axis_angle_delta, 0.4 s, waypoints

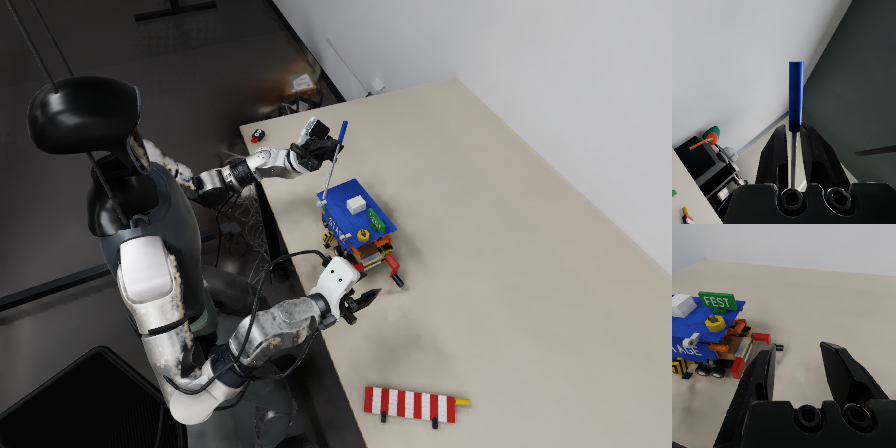R 327 -216 160, 93 23 -29, 24 -97 1, 35. L 374 32 277, 45 -63 63, -67 23 71, 9. Camera 117 -545 792, 26 58 -77, 92 -40 0

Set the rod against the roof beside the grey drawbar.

right rotation: 0.41 -0.72 0.56 0.1; gripper: 3.6
left position: -0.5 -0.8 0.1; rotation: -0.21 -0.35 -0.91 1.7; gripper: 0.0
